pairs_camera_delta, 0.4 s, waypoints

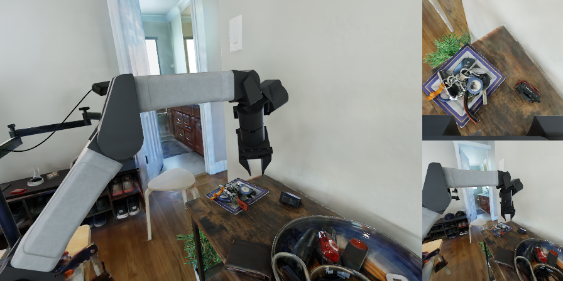R 122 85 555, 21 66 72, 98 -10 -20, 29. Camera 410, -8 -95 -31

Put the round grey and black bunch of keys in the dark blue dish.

position x=-2 y=+29 z=+20 rotation rx=-2.8 ry=-5.2 rz=+1.3 grip=-1
